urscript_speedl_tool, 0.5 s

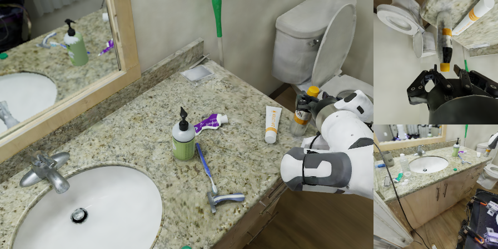R 372 699 679, 6 42 91, -100 -1 7, 57. Camera 879, 1 78 63, 100 -1 0

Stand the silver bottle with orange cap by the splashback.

speedl(in_tool([0.000, 0.000, 0.000, 0.00, 0.00, 0.00]), a=5)
rq_move(89)
